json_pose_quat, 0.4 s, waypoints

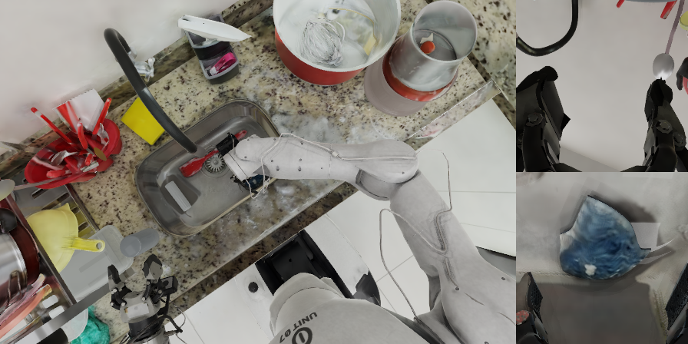R 410 -90 51, -7 2 -100, 9 -100 -2, 115. L 373 248 359, 94 -35 -1, 35 94 0, 73. Camera 355 -72 937, 5 -3 -100, -56 -83 0
{"right": {"position": [0.410, -0.090, 0.051], "rotation": [0.011, -0.998, -0.045, 0.035], "gripper": 0.115}, "left": {"position": [0.373, 0.248, 0.359], "rotation": [0.693, 0.126, 0.699, -0.124], "gripper": 0.073}}

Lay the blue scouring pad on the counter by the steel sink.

{"right": {"position": [0.398, -0.090, 0.024], "rotation": [0.006, -0.995, -0.085, 0.050]}, "left": {"position": [0.373, 0.247, 0.359], "rotation": [0.694, 0.127, 0.698, -0.124], "gripper": 0.075}}
